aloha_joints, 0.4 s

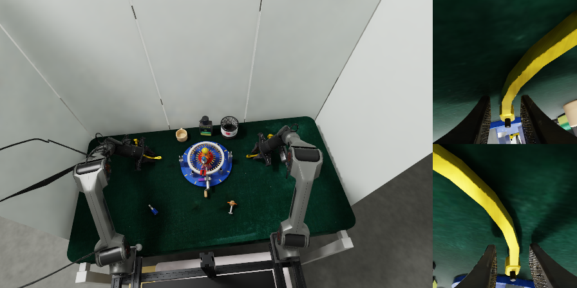R joints -9 128 -79 38 51 47, 422 -267 23, 11 48 -87, -98 -9 -17, 28. L joints 10 138 -90 -48 59 -38, 452 241 21, 7 -62 -78, 97 -13 19, 26. Camera -141 -42 1051, 53 -3 -85, -8 -100 -1
[0.170, 2.408, -1.573, -0.829, 1.029, -0.669, 0.26, -0.160, 2.241, -1.388, 0.663, 0.882, 0.821, 0.28]

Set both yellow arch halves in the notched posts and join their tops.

[0.170, 2.408, -1.570, -0.830, 1.026, -0.669, 0.00, -0.160, 2.241, -1.386, 0.663, 0.881, 0.821, 0.00]
